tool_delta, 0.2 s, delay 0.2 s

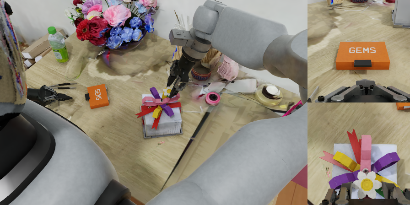R 55 655 529, -33 94 -5, -14 0 99, 45. L -357 807 614, 85 47 24, 28 0 -96, 0. Camera 848, 0 81 59, 100 0 0

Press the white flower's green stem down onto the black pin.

R512500506500500500490 L500500500500500500500
